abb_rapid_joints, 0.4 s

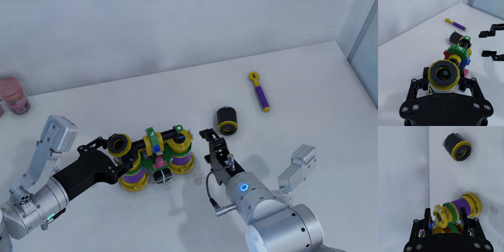R joints 24 30 -41 -109 118 -34 -47, 547 -117 111, 85 15 -50, -49 -9 -87, 48. L joints -42 40 53 -86 -54 16 -19, 567 44 135, 57 -76 -30, -77 -63 12, 44. Camera 205 -3 744, 53 -12 -84, -21 -98 0
T_ROB_R: MoveAbsJ [23.8,29.5,-41.2,-108.6,118.4,-33.7,-46.8], vmax, fine, tool0;
T_ROB_R: g_MoveTo 48.4;
T_ROB_L: MoveAbsJ [-42.3,40.1,52.5,-86.1,-54.4,16.4,-18.5], vmax, fine, tool0;
T_ROB_L: g_MoveTo 43.8;

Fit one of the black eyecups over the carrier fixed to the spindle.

T_ROB_R: g_MoveTo 49.6;
T_ROB_L: MoveAbsJ [-44.4,40.1,53.8,-87.3,-52.9,20.1,-17.0], vmax, fine, tool0;
T_ROB_L: g_MoveTo 0.0;
